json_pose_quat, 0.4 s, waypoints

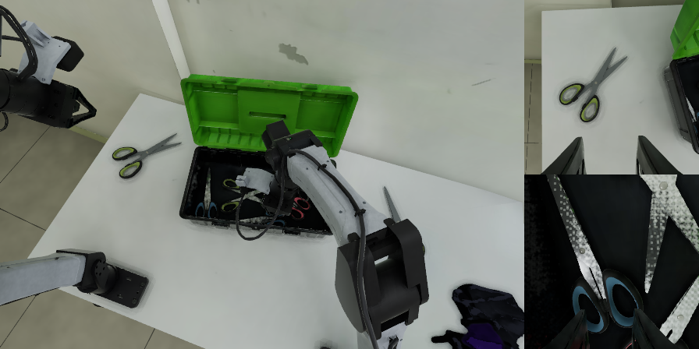R 288 -17 59, -20 14 -97, 98 6 -19, 30. L 273 354 316, 49 0 -87, -2 -100 -1, 33. Camera 78 -60 718, 40 13 -91, 32 -95 0
{"right": {"position": [0.288, -0.017, 0.059], "rotation": [0.123, -0.686, -0.717, 0.018], "gripper": 0.030}, "left": {"position": [0.273, 0.354, 0.316], "rotation": [0.005, -0.967, 0.010, -0.253], "gripper": 0.033}}

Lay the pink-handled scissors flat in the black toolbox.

{"right": {"position": [0.334, -0.035, 0.090], "rotation": [0.057, -0.800, -0.592, -0.082]}, "left": {"position": [0.273, 0.354, 0.317]}}
